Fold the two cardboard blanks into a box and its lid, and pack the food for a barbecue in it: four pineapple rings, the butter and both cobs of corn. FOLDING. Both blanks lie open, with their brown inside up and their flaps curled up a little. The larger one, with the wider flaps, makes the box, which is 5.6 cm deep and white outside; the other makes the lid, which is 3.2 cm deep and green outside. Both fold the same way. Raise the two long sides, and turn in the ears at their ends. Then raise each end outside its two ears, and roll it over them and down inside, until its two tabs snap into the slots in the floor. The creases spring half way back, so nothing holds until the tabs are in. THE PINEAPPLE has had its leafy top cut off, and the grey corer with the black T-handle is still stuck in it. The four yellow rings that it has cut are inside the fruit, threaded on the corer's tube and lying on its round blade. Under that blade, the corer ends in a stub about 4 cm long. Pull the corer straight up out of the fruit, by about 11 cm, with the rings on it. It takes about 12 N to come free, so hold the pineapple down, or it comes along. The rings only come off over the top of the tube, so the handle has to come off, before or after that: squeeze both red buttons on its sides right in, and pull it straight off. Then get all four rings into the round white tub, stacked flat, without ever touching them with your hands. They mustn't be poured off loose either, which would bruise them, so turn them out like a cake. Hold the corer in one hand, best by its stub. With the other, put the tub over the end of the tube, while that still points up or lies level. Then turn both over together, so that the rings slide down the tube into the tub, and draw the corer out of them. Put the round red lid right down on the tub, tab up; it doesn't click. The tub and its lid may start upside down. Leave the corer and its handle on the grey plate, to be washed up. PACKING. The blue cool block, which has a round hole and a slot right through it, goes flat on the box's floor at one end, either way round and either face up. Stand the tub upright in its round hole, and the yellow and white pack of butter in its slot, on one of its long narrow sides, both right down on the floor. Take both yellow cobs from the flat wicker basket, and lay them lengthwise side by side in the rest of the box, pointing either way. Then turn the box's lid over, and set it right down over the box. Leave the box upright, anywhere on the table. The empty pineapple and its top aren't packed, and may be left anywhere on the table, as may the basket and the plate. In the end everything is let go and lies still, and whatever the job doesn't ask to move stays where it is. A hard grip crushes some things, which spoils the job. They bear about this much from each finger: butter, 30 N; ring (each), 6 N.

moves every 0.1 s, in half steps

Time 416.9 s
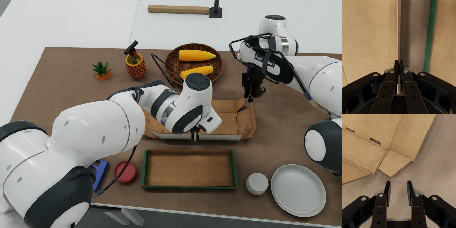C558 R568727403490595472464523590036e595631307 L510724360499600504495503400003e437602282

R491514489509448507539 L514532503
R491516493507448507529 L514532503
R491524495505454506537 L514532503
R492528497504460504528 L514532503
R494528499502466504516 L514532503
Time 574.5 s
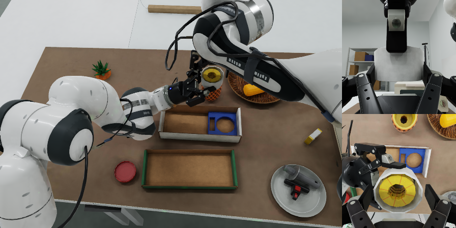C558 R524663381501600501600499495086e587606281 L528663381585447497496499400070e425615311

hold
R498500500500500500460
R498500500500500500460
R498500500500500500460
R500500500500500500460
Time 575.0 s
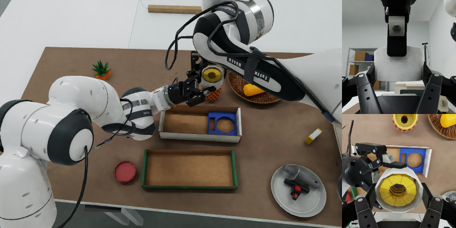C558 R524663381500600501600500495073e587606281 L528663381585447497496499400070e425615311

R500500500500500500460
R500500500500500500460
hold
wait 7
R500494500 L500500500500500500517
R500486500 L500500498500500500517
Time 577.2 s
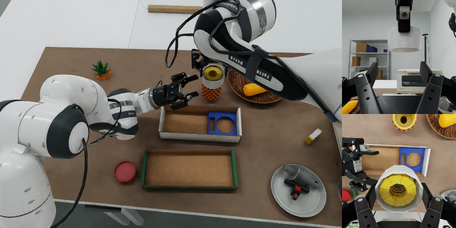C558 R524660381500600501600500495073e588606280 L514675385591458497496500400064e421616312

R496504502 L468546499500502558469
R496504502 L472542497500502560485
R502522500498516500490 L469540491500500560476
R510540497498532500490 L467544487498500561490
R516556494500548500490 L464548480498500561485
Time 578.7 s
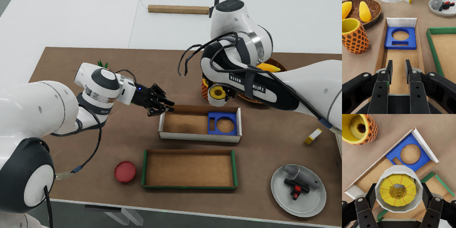C558 R531685380501600497569497428073e590604279 L490701379582557496495501400024e417597283

R534558476506560499490 L420544426499496554500
R526542479506546499490 L437530438500498540500
R526540479506546501490 L439528438500498538500
R524540479506548501490 L435532434500498542500
R522534480506542501490 L444530439500496536500
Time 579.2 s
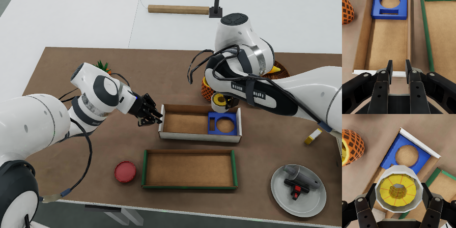C558 R535695379501600497544497410073e590603278 L476708369561579497495500400024e414594272

R524538477506542499490 L441528436502496536500
R524540477506546499490 L437530430502498538500
R522536478506542501490 L437528432502498538500
R522538480504542502490 L434528428502498538500
R524538479504544502490 L430528427502498538500
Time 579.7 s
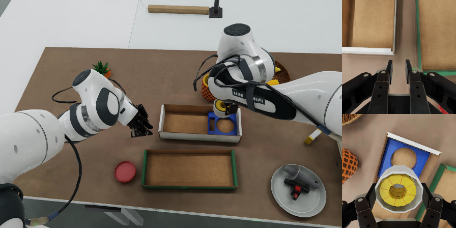C558 R538703378501600497522497402073e591603277 L466714359541591497495500400024e412593263

R522536480506544501490 L428528427502496538500
R522538480506544501490 L424528425502496538500
R520538478506544501490 L422526423504496538500
R520536478504542502490 L424524427504498536500
R518526480504534502490 L440518442505498528500
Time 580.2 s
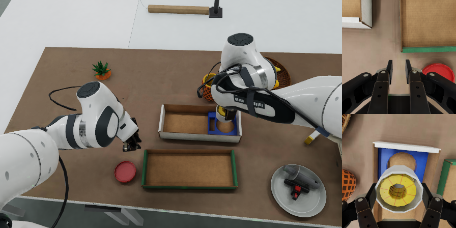C558 R540710377501600497499497400073e591603278 L455719348520598498495499400024e411593253

R514514482504522502490 L447514451504498524500
R509506485504514502490 L451514457504498522500
R507502487504510502490 L456514460502498520500
R505500487506510501490 L460512464502498518500
R505500487506508501490 L465510469502498516500
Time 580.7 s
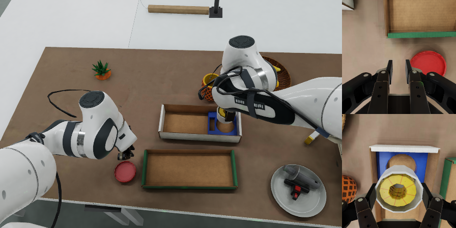C558 R541711376501600498493498400073e591603277 L449721342510599498495499400024e411593248

R507500485504506502490 L469508473504498516500
R507500485 L471506475503498514500
R505500489 L473506475501500514500
R504500496 L472506477501500512500
L474506477501500512500
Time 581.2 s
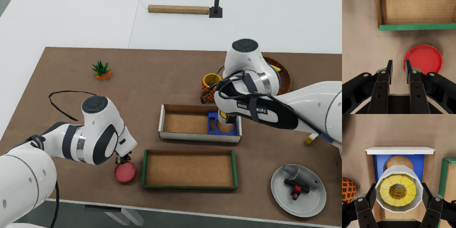C558 R542711374500600500490500400073e591601274 L445723339504600499495499400024e411593245

L478504480501498510500
R496502504 L482502484501498508500
R496502504 L485500487501498506500
R496502504 L485500489
R496502504 L485500489
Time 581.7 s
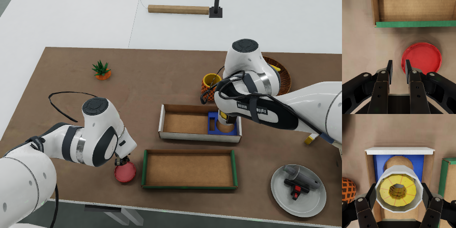C558 R542711374500600500490500400073e591601274 L444723338502600499496499400024e412594244

R498502504 L487500489
R498502504 L489498489
R498502504 L493498493
R498502504 L495498494
R498502504 L498498496
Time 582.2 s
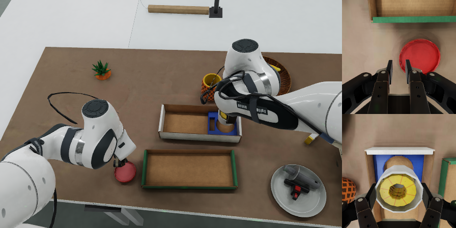C558 R542711374500600500490500400073e591601274 L443723337500600500496500400024e412594242

R498502504
R498502504
R498500504
R498498504
R498498504
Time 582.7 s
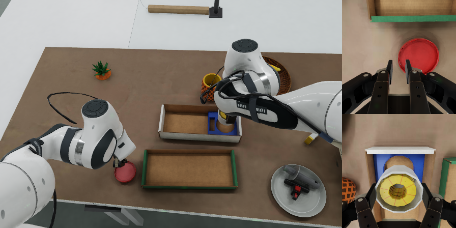C558 R542711375500600500490500400073e591602275 L443723337500600500496500400024e412594241

hold
hold
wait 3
R502520498 L502510502
R504538496 L502518502
R504540498 L502520502
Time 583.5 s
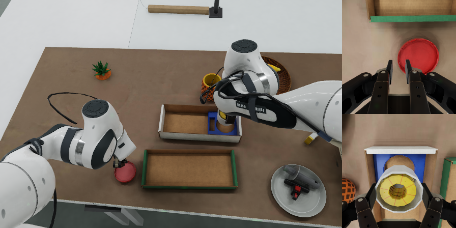C558 R542712375500600499490499400073e591602275 L443723337500600499496499400024e412594242

R504546498 L502524502
R506542497 L503524506
R508538495 L503524508
R509532493 L501524508
R509528493 L501522506
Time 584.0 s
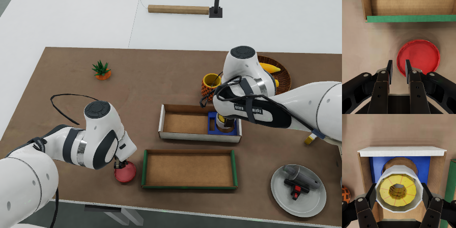C558 R541720375499600498490498401073e591604279 L443726336500600498496498400024e412593244

R509518493 L501524506
R509510493 L501526506
R510506495 L500528504
R510504495 L500526504
R510504495 L500520504
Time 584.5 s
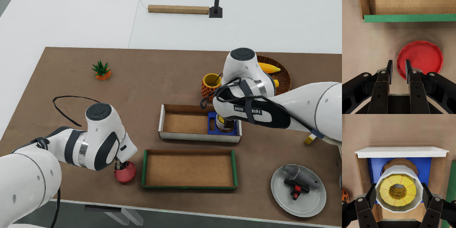C558 R541722375498600498490498401073e590605280 L443729336500600498496498400024e413593247

R510504495 L500516504
R509502493 L501512506
R510500495 L501510506
R508496495 L501510506
R506492495 L500508504
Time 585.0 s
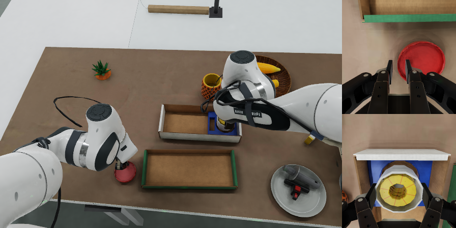C558 R542723375500600499491499400073e590604279 L443730337500600498496498400024e413593248

R504492496 L500508502
R502494498 L500506500
hold
hold
hold
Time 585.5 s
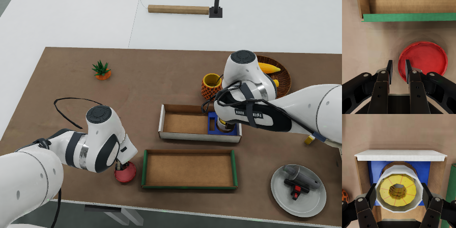C558 R542722374500600500491500400073e591604278 L443731337500600499496499400024e413593249

hold
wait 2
R498506500 L502498500500500500476
R498510500 L502498500500500500476
R498514502 L502498500500500500478
R498516502 L500498500500500500495
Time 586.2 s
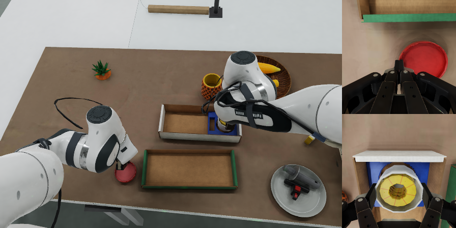C558 R543722374500600500491500400073e591604278 L443731337500600499496499400003e413593249

R498518504
R496520504
R497524506
R495528507
R495526507
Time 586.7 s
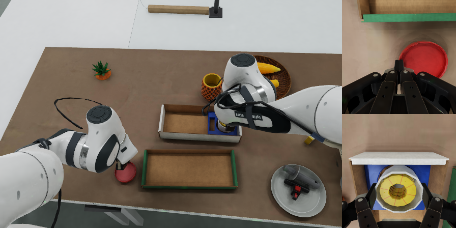C558 R543725374500600500491500400073e590604279 L443731337500600499496499400003e413593249

R495528507
R496528504
R497528506
R497522506
R497516506
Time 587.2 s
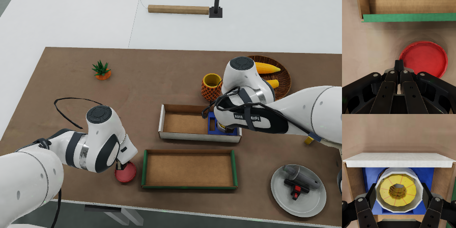C558 R543728374500600500491500400073e590605280 L443731337500600500496500400003e413593249

R496512504
R496508504
R496506504
R496504504
R498502504
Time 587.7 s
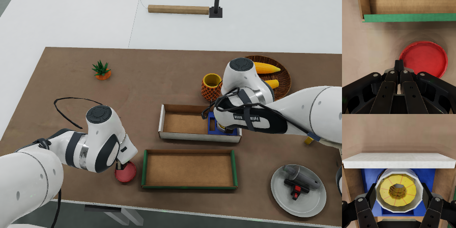C558 R543729374500600500491500400073e590606281 L443731337500600500496500400003e413593248

R498500504
R498500504
R498500504
R498500504
R498500504
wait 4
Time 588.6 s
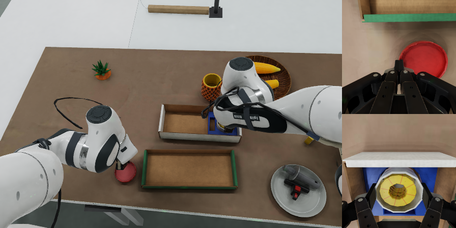C558 R542729375500600500491500400073e590606281 L443731337500600500496500400003e413593248

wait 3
R500498498
hold
R500496498
R500494498
R500494498
R500492498500500500514
R500490498500500500511
R500490498500500500511
R500490498500500500507
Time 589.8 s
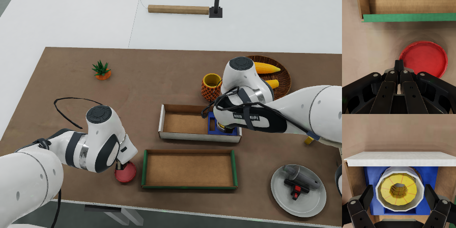C558 R542729375500600500491500400085e590606281 L443731337500600500496500400003e413593248

R510450495498502498493
R519410490498506498494
R549414483496514496494
R574434474496522496500
R591464465494526499500
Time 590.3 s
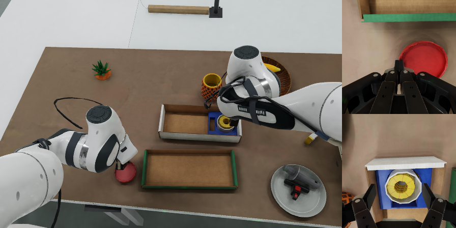C558 R549718376503600500485501401078e591603277 L443731337500600500496500400003e413593248

R573488463494522501500
R574502456492522501500
R578502452492526501500
R588500451492528499500
R570496455494522501500
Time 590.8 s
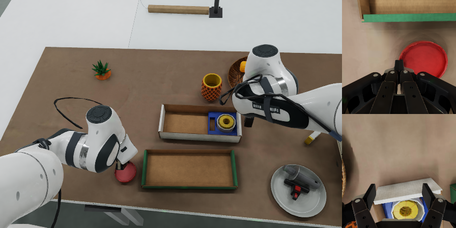C558 R562719374505600497472499404078e594601274 L443731337500600500496500400003e413593248

R572494455494524501500
R574494452494526501500
R583494449494528499500
R566494453494522501500
R568494453494524501500
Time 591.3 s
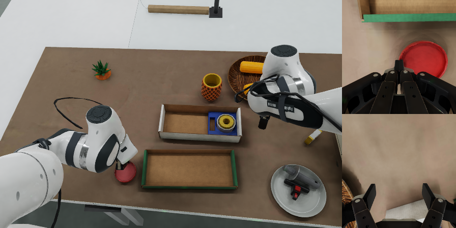C558 R578719371508599494458497409078e597599271 L443731337500600500496500400003e413593248

R574496452494526501500
R584496451494528499500
R566496457496522500500
R568496457496522498500
R572496455496524496500
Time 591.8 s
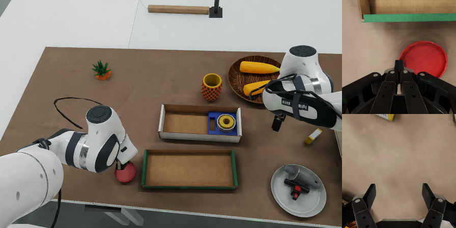C558 R592720368509599490445496416078e600599269 L443731337500600500496500400003e413593248

R582496454496528496500
R568496459498522496500
R572496459497522494500
R576496456497522494500
R582496456497524492500
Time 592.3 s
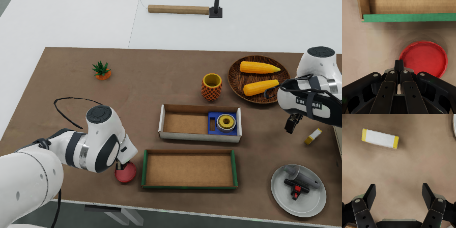C558 R606720365510599487433497426078e602598268 L443731337500600500496499400003e413593248

R568496459497520494500
R560494460498518496500
R551494463498516496500
R545494463498514496500
R539494464498512496500
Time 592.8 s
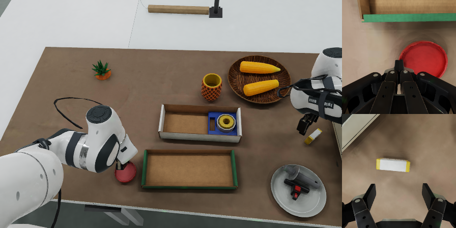C558 R618721362512598485425499433078e604598267 L443731337500600500496499400003e413593248

R531494467498510496500
R525494467498508498500
R521494470498508498500
R521494470498508498500
R521496470498506498500
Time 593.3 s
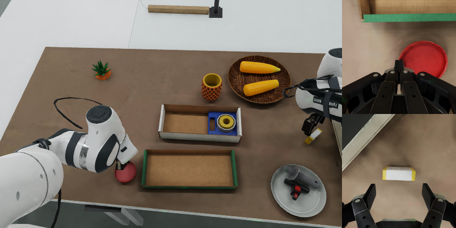C558 R623721361513598484422500437078e605598267 L443731337500600500496499400003e413593248

R521496472498506498500
R515496472
R509496473
R504496476
R502496476
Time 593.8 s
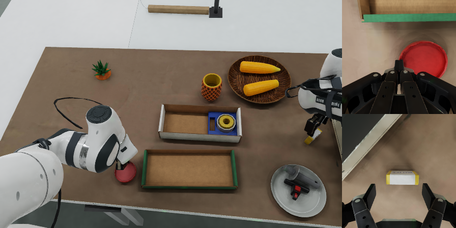C558 R625721361513598483421500439078e605598267 L443731337500600500496499400003e413593248

R502496476
R502496476
R500494478
R498494484
R497494490
